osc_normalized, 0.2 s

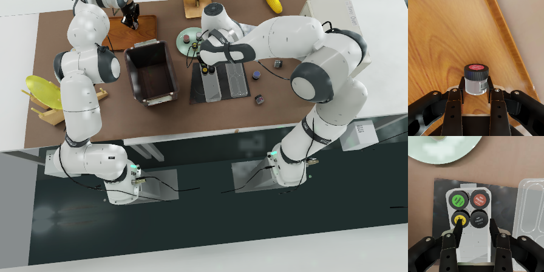R 447 -81 70, 1 3 -100, 1 -100 -3, 45. L 765 297 28, 0 0 -100, 84 -55 0, 33. Camera -209 7 1086, 28 -2 -96, -10 -99 -1

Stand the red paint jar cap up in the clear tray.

[-0.039, -0.003, 0.189, 0.139, 0.014, 0.019, -0.29, 0.006, 0.000, 0.029, 0.000, 0.000, 0.000, 1.00]
